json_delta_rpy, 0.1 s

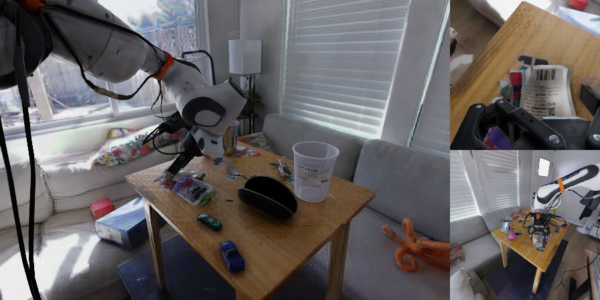R 511 164 25, -29 55 -78, 89 46 0, 88. Camera 127 -465 400, 64 66 -39, 71 -71 -3

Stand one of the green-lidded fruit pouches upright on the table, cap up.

{"arm": {"position": {"x": -0.1, "y": 0.1, "z": -4.3}, "rotation": {"roll": 0.0, "pitch": 0.0, "yaw": -0.1}}}
